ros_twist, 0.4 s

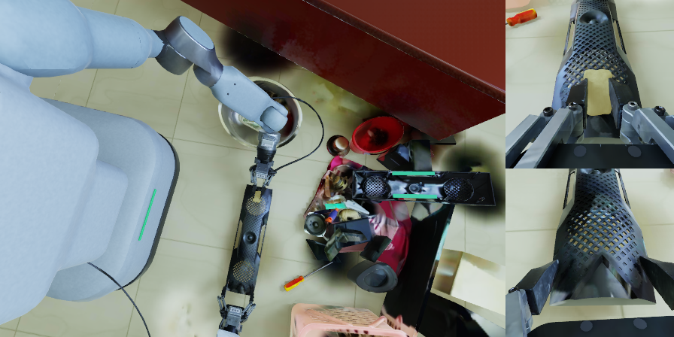R 363 -168 51, -2 81 -59, 100 5 3, 85. L 354 140 76, 3 -88 -47, -100 -3 -1, 21. Camera 357 65 1002, -5 19 -98, 97 23 0

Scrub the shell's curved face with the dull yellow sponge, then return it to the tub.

right_twist: {linear: {x: 0.000, y: 0.000, z: 0.000}, angular: {x: 0.00, y: -0.01, z: 0.00}}
right_gripper: {position: 0.082}
left_twist: {linear: {x: 0.000, y: 0.002, z: 0.001}, angular: {x: 0.00, y: 0.00, z: -0.01}}
left_gripper: {position: 0.004}
